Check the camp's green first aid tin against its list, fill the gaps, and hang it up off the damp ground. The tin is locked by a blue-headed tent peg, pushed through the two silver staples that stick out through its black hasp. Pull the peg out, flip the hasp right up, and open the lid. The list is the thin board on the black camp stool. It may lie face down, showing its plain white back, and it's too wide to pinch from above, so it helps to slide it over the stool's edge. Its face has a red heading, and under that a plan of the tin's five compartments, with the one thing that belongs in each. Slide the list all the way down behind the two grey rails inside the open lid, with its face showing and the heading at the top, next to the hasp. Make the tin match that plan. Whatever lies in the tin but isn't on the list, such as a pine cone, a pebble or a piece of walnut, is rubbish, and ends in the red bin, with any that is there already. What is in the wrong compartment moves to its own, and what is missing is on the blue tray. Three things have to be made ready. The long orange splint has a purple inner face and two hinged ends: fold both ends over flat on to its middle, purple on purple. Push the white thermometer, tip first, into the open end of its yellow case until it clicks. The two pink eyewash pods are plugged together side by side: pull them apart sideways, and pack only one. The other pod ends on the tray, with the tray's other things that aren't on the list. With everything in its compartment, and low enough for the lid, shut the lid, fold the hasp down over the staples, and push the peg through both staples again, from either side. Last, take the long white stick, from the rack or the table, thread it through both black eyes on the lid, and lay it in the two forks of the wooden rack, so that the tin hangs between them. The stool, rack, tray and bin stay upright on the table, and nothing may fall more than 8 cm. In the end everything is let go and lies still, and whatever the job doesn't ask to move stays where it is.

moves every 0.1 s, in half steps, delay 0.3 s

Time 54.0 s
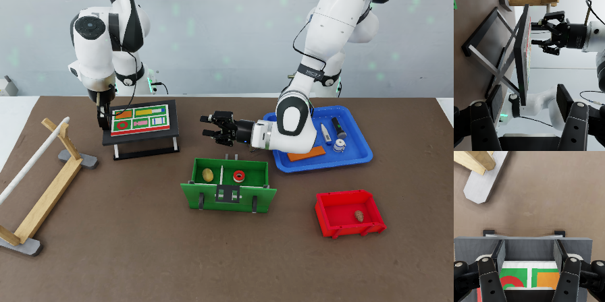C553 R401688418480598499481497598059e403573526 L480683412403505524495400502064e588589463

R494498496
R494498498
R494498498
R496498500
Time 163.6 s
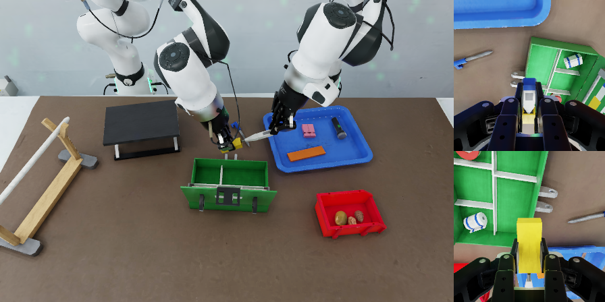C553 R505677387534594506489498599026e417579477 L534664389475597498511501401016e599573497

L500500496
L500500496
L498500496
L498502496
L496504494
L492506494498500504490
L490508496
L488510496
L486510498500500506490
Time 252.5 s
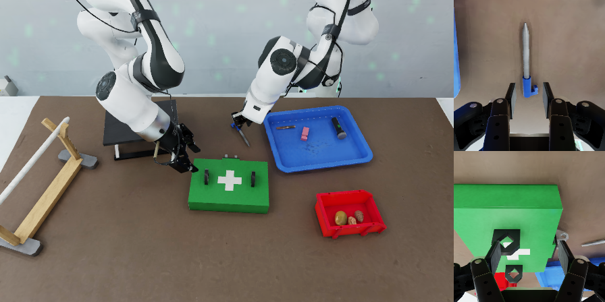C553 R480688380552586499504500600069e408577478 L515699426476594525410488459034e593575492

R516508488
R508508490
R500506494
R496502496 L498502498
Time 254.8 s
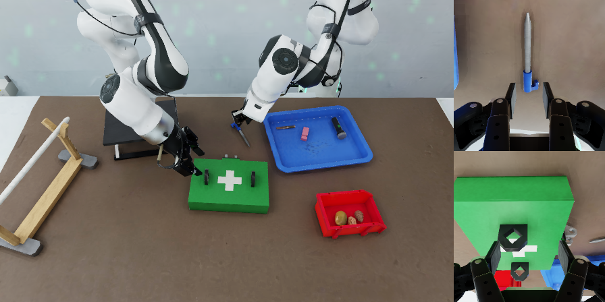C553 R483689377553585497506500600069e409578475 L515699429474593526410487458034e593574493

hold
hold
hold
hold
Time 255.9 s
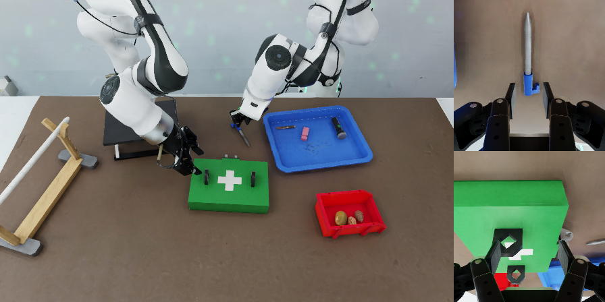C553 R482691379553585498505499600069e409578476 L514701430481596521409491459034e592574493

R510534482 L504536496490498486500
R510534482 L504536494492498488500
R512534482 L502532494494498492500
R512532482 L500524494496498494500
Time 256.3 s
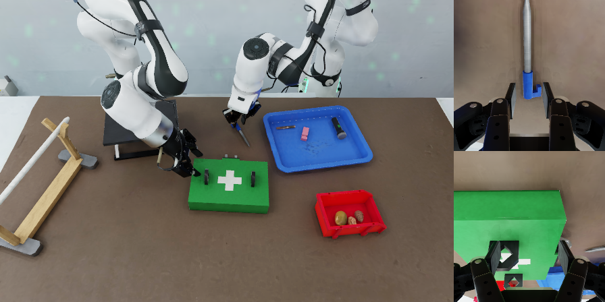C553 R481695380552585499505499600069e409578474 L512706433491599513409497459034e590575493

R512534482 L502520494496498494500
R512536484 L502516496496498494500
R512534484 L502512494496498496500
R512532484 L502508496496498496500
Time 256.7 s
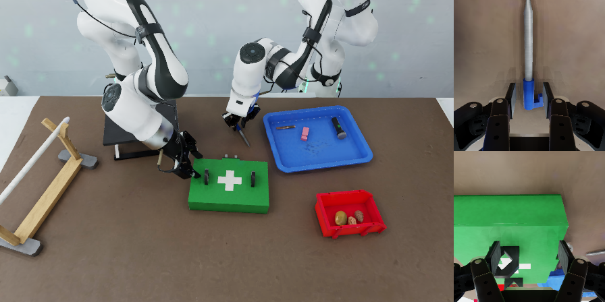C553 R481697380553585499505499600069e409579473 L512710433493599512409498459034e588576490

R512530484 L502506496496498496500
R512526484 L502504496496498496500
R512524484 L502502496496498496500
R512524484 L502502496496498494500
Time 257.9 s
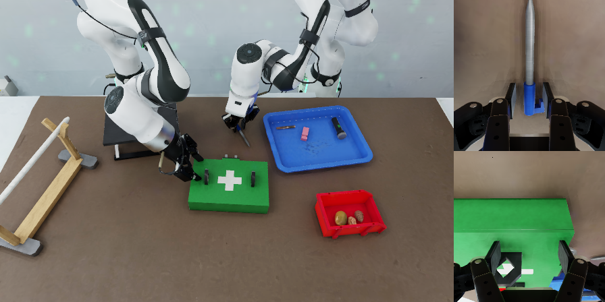C553 R482699379552585497505500600069e410580472 L512712433495599510409500458034e587576489

R508522490
R508522490
R508522490
R508522490
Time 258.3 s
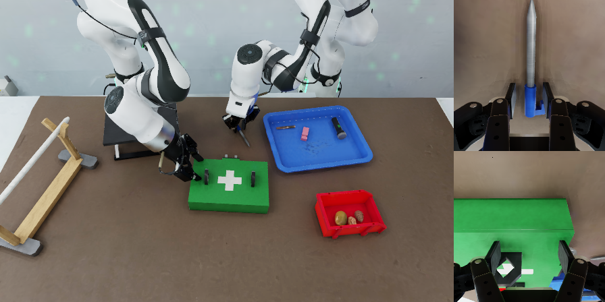C553 R482699379552585497505500600069e410580472 L513712433495599510409500458034e587576489

R508522490
R508522490
R508522490
R508522490
R508522490
R508526490 L500498500502500500466
R508528490 L500498500502500500466
R508532490 L502490500502502500468
R508538490 L502484502502502500485
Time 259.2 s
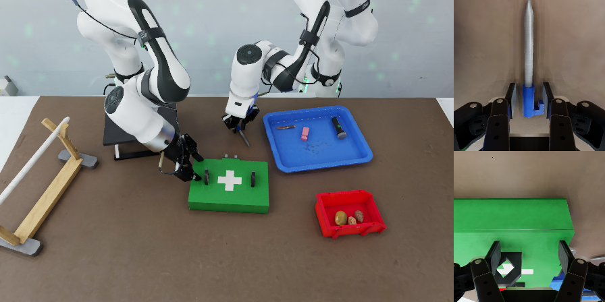C553 R482699379552585497505500600069e410580472 L512712432495599510409500458033e587577489

R508544492 L506472496498512500487
R508550492 L512458488494524500487
R508552492 L524454472488550496487
R508554492 L537450460482570494490
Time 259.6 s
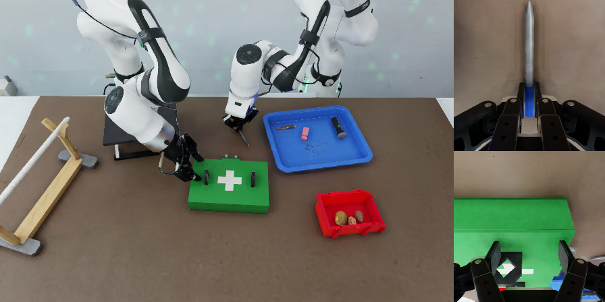C553 R482699378553585497505500600069e410580472 L512711432495599510409500458013e587576489

R506554492 L545454451478586490490
R506554492 L551460445478596486490
R506554492 L553464443480602482490
R506554492 L553468441482606478490
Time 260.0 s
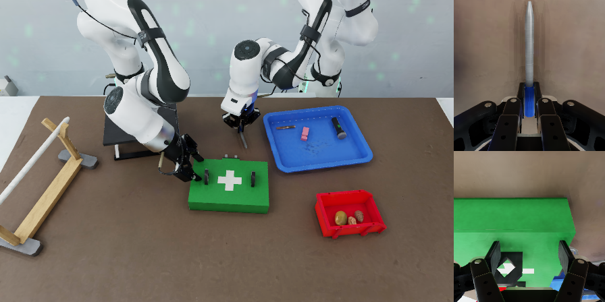C553 R482699378553585497506500600069e410580472 L514708427499600505402500481013e588576490

R506554492 L553468441484606474490
R506554492 L553468441484606472490
R506554492 L553468441488606468490
R506554492 L553468441490604464490
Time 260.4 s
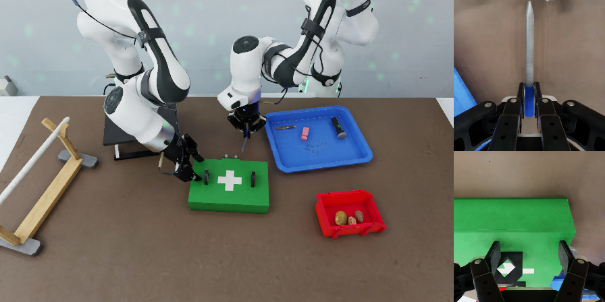C553 R482699378553585497506500600069e410580472 L520705417508599492406510532013e590576490

R506554492 L551468439493604460490
R506554492 L551468439495602458490
R506554492 L547470443497598456490
R506554492 L545474443499594454490
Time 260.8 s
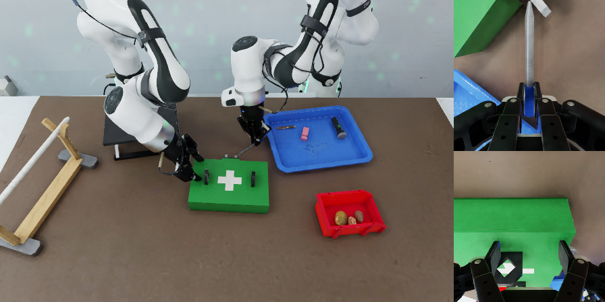C553 R482699378553585497506500600069e410580472 L527702407517596479438527574013e590576490

R506554492 L531482454501578460490
R506554492 L516490464502562466490
R506554492 L498502480502540476490
R506554492 L486512488502524486490
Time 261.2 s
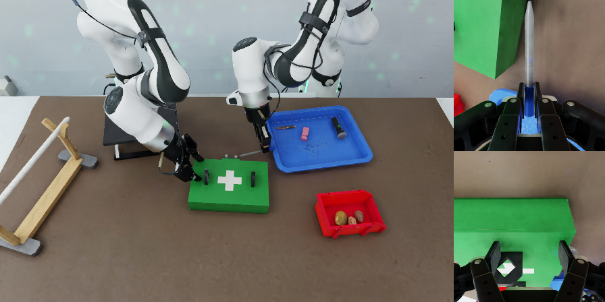C553 R482699378553585497506500600069e410580472 L534699398524591466488537592013e591576489

R506554492 L482514496502514492490
R506554492 L480512500502508494490
R506554492 L484506502502506496490
R506554492 L488500504502506496490
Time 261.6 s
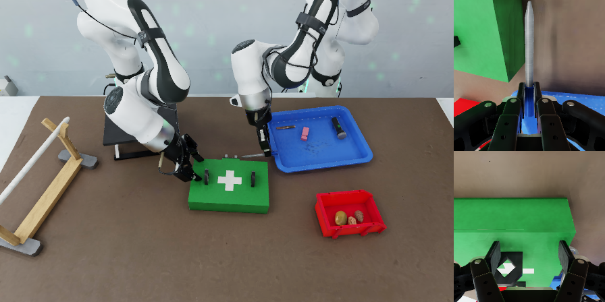C553 R482699378553585497506500600069e410580472 L535699394527588461510538592013e590576487

R506554492 L492496504
R506554492 L496494504
R506554492 L496494504
R506554492 L496494504
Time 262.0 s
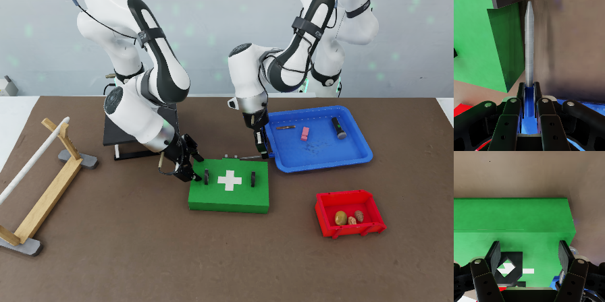C553 R482699378553585497506500600069e410580472 L533701394527588462512537592013e589577485

R506554492 L496496504
R506554492 L498496504
R506554492
R506554492 L504498500
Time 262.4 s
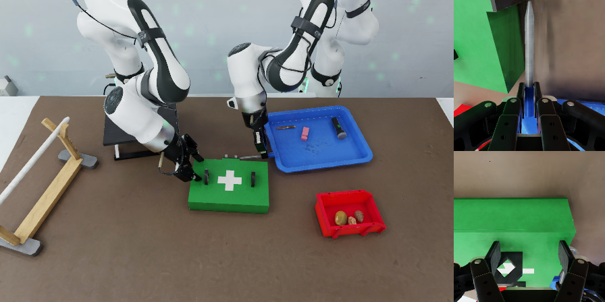C553 R482699378553585497506500600069e410580472 L533701394527588461513536592013e589577485

R506554492 L504498500
R506554492
R506554492
R506554492
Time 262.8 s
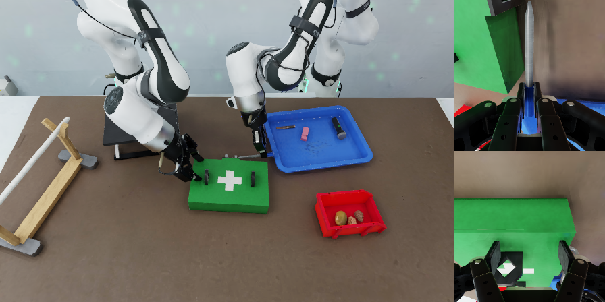C553 R482699378553585497506500600069e410580472 L533701394528588461515536592013e589577485

R506554492
R506554492
R506554492 L498500502
R506554492
R506554492 L496500502
R506554492 L494500502
R506554492 L492502502
R506554492 L492502502
R506554492 L492504502
R506554492 L492504502
R506554492 L490506502500496500490
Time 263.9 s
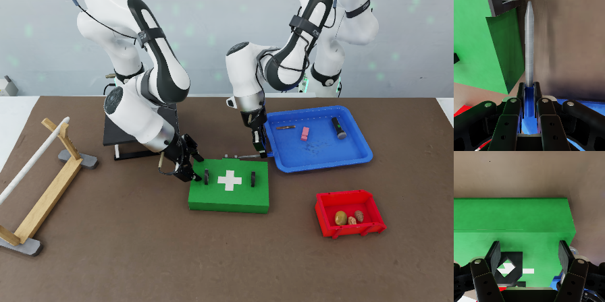C553 R482699378553585497506500600069e410580472 L532701394527588461515536592013e588577486

R506554492 L490508502
R506554492 L490510502
R506554492 L488514500500496506490
R506554492 L486518500500496510490
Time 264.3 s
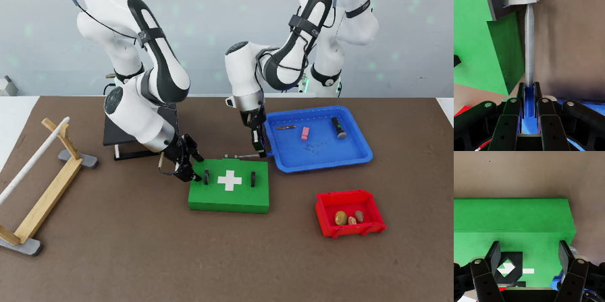C553 R482699378553585497506500600069e410580472 L531700394527588461515536592013e588577486

R506554492 L484520500502496514490
R506554492 L482524502502496518490
R506554492 L482528504502496520490
R506554492 L482528504502496520490
R506554492 L484526504502496522490
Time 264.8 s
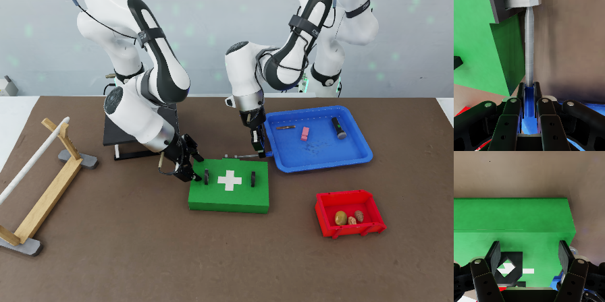C553 R482699378553585497506500600069e410580472 L531701394526588461515537592013e588577485

R506554492 L484524504502496522490
R506554492 L484522504502496522490
R506554492 L486522506502496522490
R506554492 L486520506502494520490
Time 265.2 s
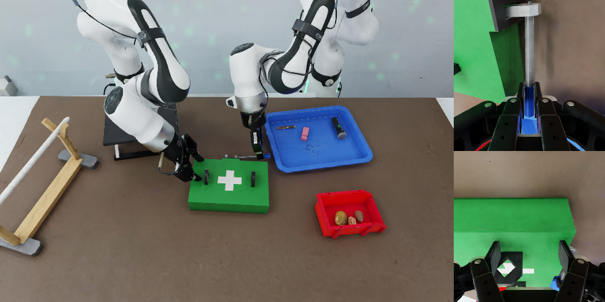C553 R482699378553585497506500600069e410580472 L529703394520590461513537592013e589577485

R506554492 L486520506502494520490
R506554492 L484516506502494516490
R506554492 L482514506502496514490
R506554492 L480512506502496510490
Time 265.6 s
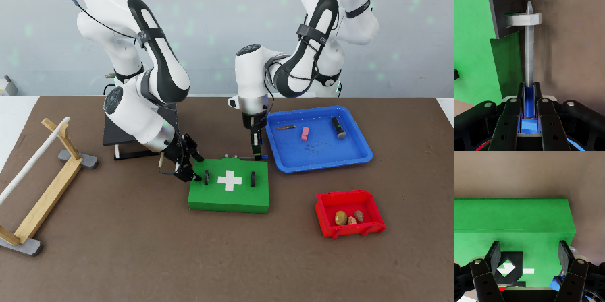C553 R482699378553585497506500600069e410580472 L528704394513591461510538592013e589577485

R506554492 L478512506502496510490
R506554492 L474512506502496508490
R506554492 L470510506502496508490
R506554492 L466510506502494508490
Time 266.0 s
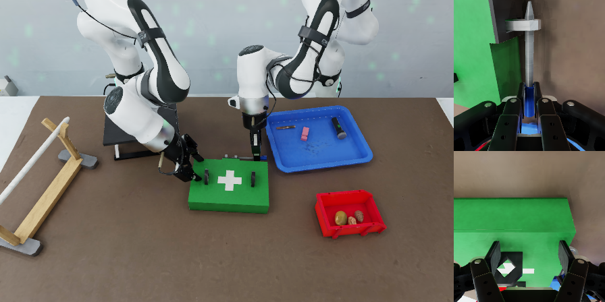C553 R482699378553585497506500600069e410580472 L527705394510592462509538592013e589577484

R506554492 L460510505502496508490
R506554492 L462510506502496508490
R506554492 L460510505502496506490
R506554492 L460510505502496506490
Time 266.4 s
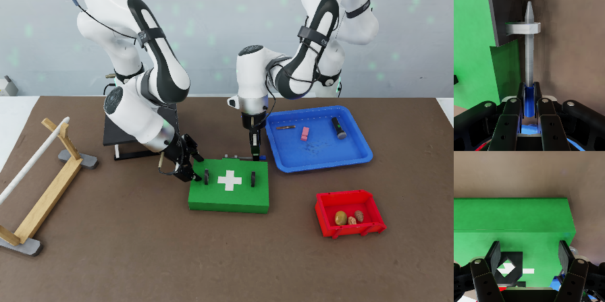C553 R482699378553585497506500600069e410580472 L526705394510592462508538592013e589578484

R506554492 L460510505502496506490
R506554492 L462510504502494504490
R506554492 L462510504502494504490
R506554492 L462510504502494504490
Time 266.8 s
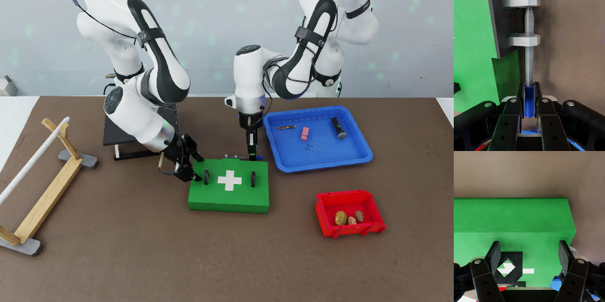C553 R482699378553585497506500600069e410580472 L523705394509592462508538592013e588578483

R506554492 L458510503502496506490
R506554492 L454510505500496506490
R506554492 L454510505500496506490
R506554492 L454510503500496506490
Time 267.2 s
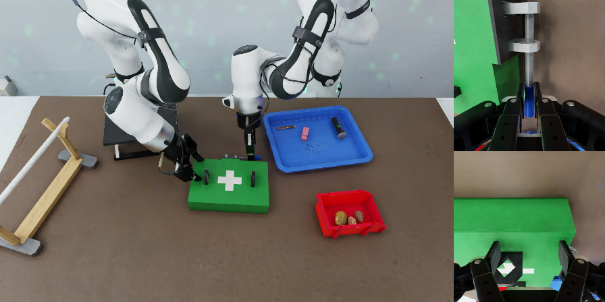C553 R482699378553585497506500600069e410580472 L522705394510592462508538592013e588578483

R506554492 L454510503500498506490
R506554492 L454510503500498508490
R506554492 L454510503500498508490
R506554492 L454508503500500508490
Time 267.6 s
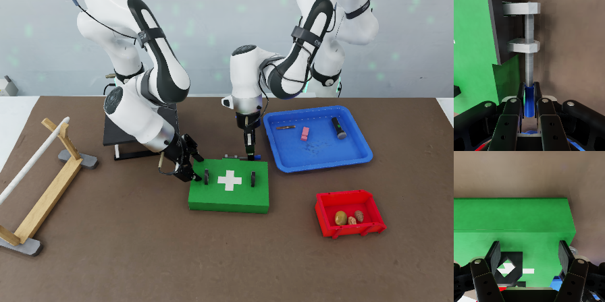C553 R482699378553585497506500600069e410580472 L522705395511592462507537592013e588578483

R506554492 L456508503500500508490
R506554492 L456508503500500508490
R506554492 L456510503500500508490
R506554492 L456510503502500510490
R506554492 L458510503502500512490
R506554492 L458512503502500514490
R506554492 L460512503502500516490
R506554492 L460512503502502518490
R506554492 L458512503502502518490
R506554492 L458512503502502516490
R506554492 L458510505502500514490
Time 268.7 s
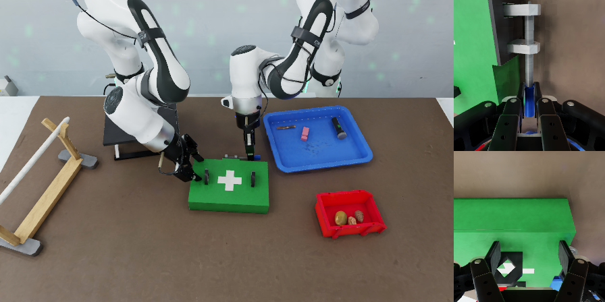C553 R482699378553585497506500600069e410580472 L521705395510592462507537592013e587578483

R506554492 L460508505502500510490
R506554492 L466506504502498508490
R506554492 L468506504502498506490
R506554492 L470506504502498506490
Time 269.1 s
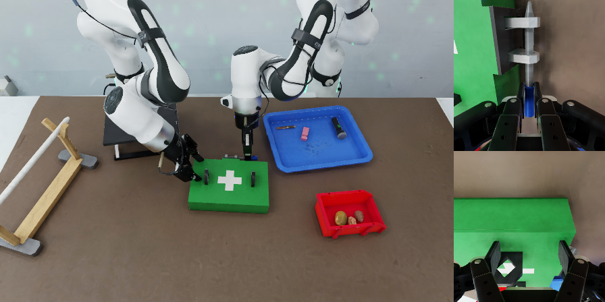C553 R482699378553585497506500600069e410580472 L519706395506592462507538592013e587579482

R506554492 L472506504502498506490
R506554492 L476506504502498506490
R506554492 L476506504502496506490
R506554492 L478506504502496506490
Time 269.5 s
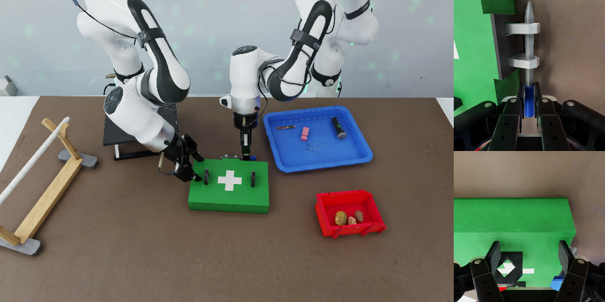C553 R482699378553585497506500600069e410580472 L518706395506592462507538592013e587579482

R506554492 L478506504502498506490
R506554492 L484506504
R506554494 L492504502
R506554494
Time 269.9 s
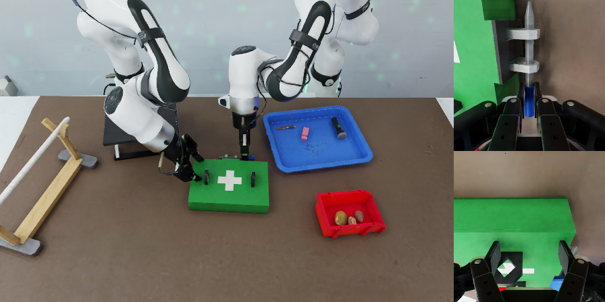C553 R482699378553585497506500600069e410580472 L516706395505592462506537593013e587579481

R506554494 L506504500
R506554494 L506504500
R506554494 L508504500
R506554494 L508504500
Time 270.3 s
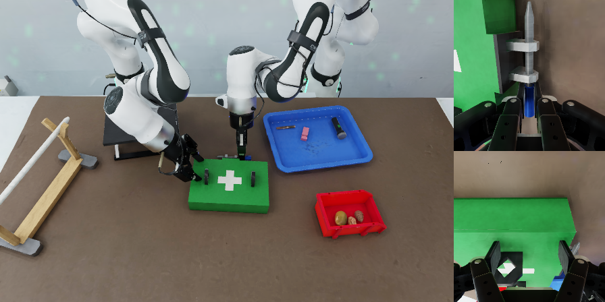C553 R482699378553585497506500600069e410580472 L514706395503593463505537593013e586580480

R506554494 L508502500
R506554494 L508502500
R506554494 L506502500
R506554494 L506500502
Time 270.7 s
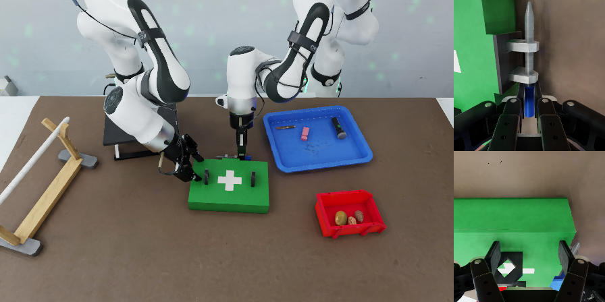C553 R482699378553585497506500600069e410580472 L514706395503593463505537593013e586580480

R506554494 L504500502
R506554494 L504500502
R506554494 L504500502
R506554494 L504500502
R506554494 L504500502
R506554494 L504500502
R506554494 L504500502
R506554494 L504500502
R506542494 L504500502500500498514
R506532494 L504500502500500498510
R504500496 L504494506500500498510
R502470498 L502486506
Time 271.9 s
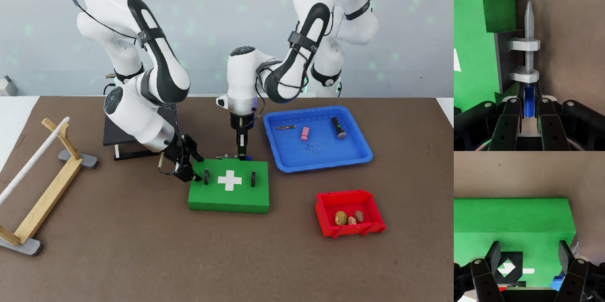C553 R482699378553585497506500600069e410580472 L514707395503593463505537593013e586580480

R488436500500496502500 L498456510
R474406504498492504500 L496432518
R430394509492480512500 L498406520496492504500
R388396515486470520500 L502388518496482506500
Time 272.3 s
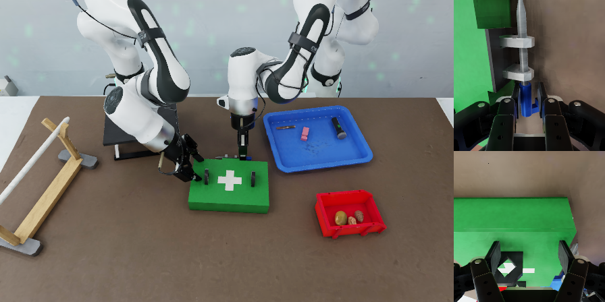C553 R482699378553584497505501600069e410579472 L515708396503593464505536593022e586579481

R346414522480460526500 L510396502496460516500
R320432528478452530500 L514412486496440524500
R306448534478446534500 L516442468496418534500
R302454535478442536500 L515468456497404540500
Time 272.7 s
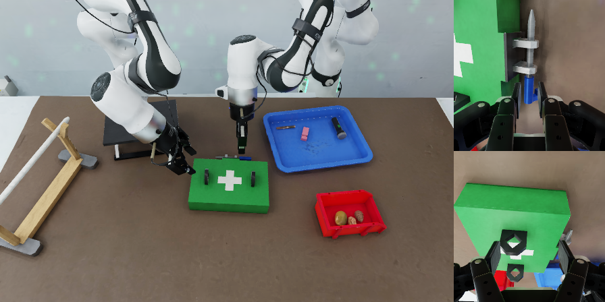C553 R475686377551586497495506600069e408576479 L513698398502593464498536593022e589577486

R304454535480442536470 L511484448499396544500
R306454536482440536470 L505488442499392546500
R308452538484440536472 L497486434499392548532
R308452536486440536489 L489488430499392550532
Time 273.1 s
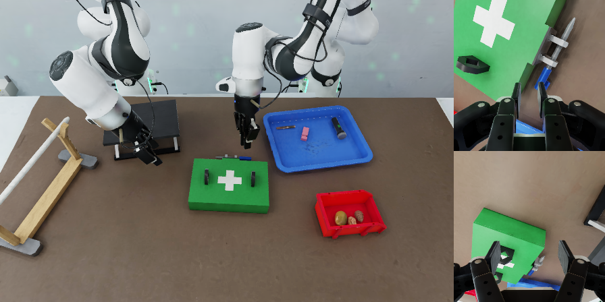C553 R449679378540592498467516593068e404573489 L517689395501593462457535584022e592575491

R306452536488440534500 L485490430501398548530
R306450536490440534500 L485494432501404546517
R306448534492440534500 L483496442502426536500
R306446532494438536500 L481496452500444528500
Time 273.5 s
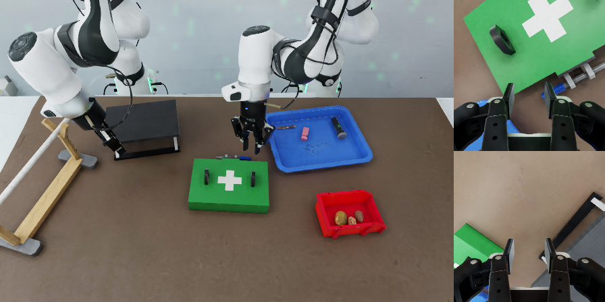C553 R422673381527596499438518576039e401571495 L521688388501593463414520547044e592575490

R318446530498442534500 L478496464500466518500
R330448528500446532500 L476496472500480512500
R366456522502460526500 L478494478500488508500
R394464519502470522500 L478494478500492506500
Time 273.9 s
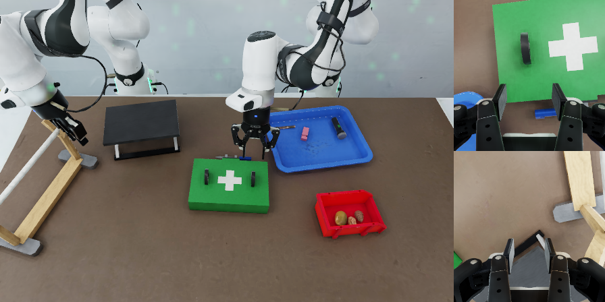C553 R395668384513599499415512551039e399571500 L522688382499593463401504513054e592576487

R432472517504484518500 L478494480498494504500
R456478517504492514500 L478494480498494504500
R470480516504498512500 L482498482
R472482516504500512500 L486500488
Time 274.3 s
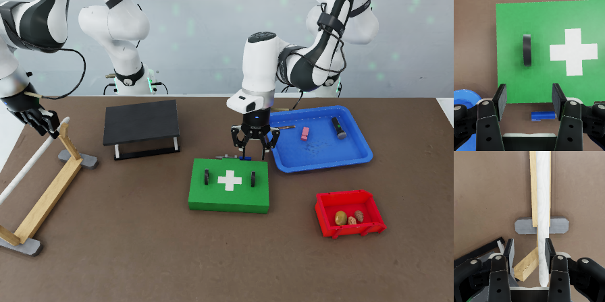C553 R377664385505600499405505531039e397571501 L521687382499593463400502508054e591576486

R474482516504500512500 L490502494
R474482516504502510500 L496502498
R480482512502502508500
R486486510502504506500 L504496502
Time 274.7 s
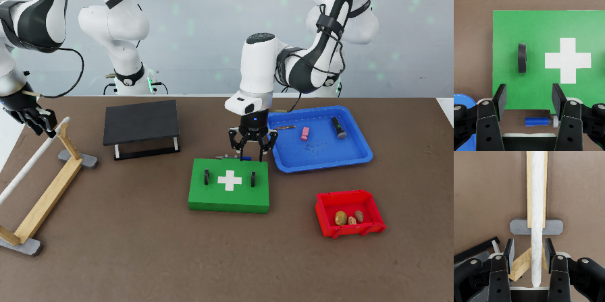C553 R375663386503600499404503528039e397571501 L519687379497593463400499505054e591577484

R492492506 L506496502
R498498502 L506496502
L506496502
R502504498 L506496502
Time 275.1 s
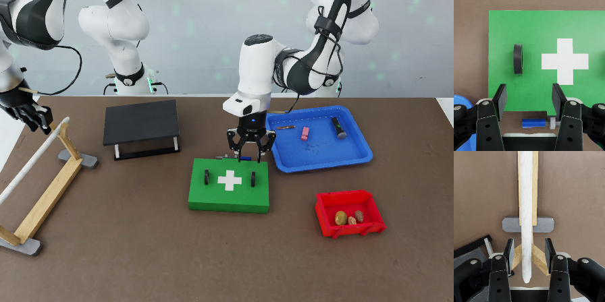C553 R372661387500600500404499527039e397571502 L518688379497593463400499505054e590578483

R502504498 L506496502
R502504498 L506496504
R500504498 L504496504
R500504498 L504496504
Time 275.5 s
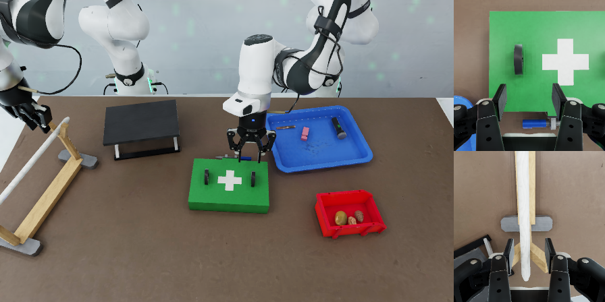C553 R372661387499600500404499529039e397571502 L518687379498593463400500506054e590578483

R500504500 L504496504
R500504498 L504498504
R500504498 L504498504
R500504498 L502500504
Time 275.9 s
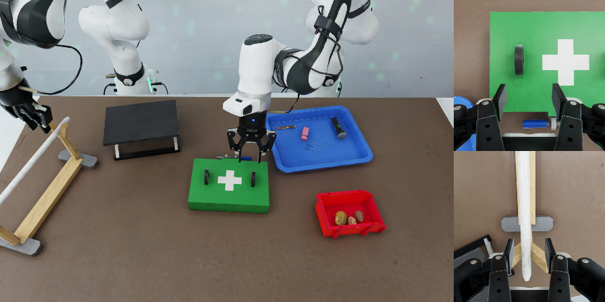C553 R373661387499600500404499529039e398571502 L518687379498593462400500506055e590578484

R500504498 L502502504
R500504498 L502504504
L502504504
L500502504
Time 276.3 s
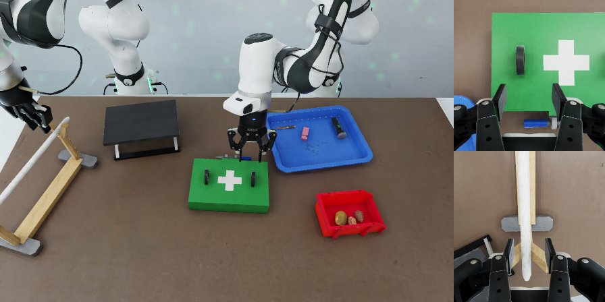C553 R373661387499600500404499529039e398571502 L519687379498593462400500505055e590577484

hold
hold
hold
hold
hold
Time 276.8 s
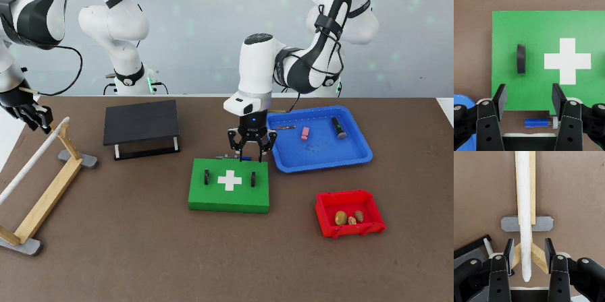C553 R373661387499600501404499529039e397571502 L519687379498593463400500505055e590577484

hold
R500508498
R500516498
R500532498
R498544498
R500546498
R500544498
R498536498
R498528498
R498522500
